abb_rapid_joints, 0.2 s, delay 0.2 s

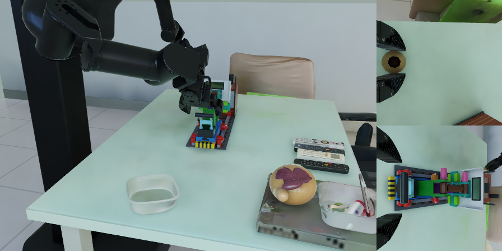R joints -43 -50 69 -97 -27 12 46, 385 -43 167, -5 76 -64, 100 6 0, 84. L joints -27 85 -107 -66 94 -25 -22, 199 653 48, 49 -7 -87, -12 -99 1, 38. Camera 648 -1114 556, -26 89 -37, 96 28 0
T_ROB_R: MoveAbsJ [-42.9,-49.7,68.7,-97.1,-27.0,11.7,46.4], vmax, fine, tool0;
T_ROB_R: g_MoveTo 84.2;
T_ROB_L: MoveAbsJ [-27.3,85.3,-107.1,-66.5,93.8,-24.8,-21.8], vmax, fine, tool0;
T_ROB_L: g_MoveTo 38.5;

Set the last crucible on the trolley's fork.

T_ROB_R: g_MoveTo 84.7;
T_ROB_L: MoveAbsJ [-32.0,103.9,-100.3,-90.1,85.4,-14.9,-15.5], vmax, fine, tool0;
T_ROB_L: g_MoveTo 0.0;
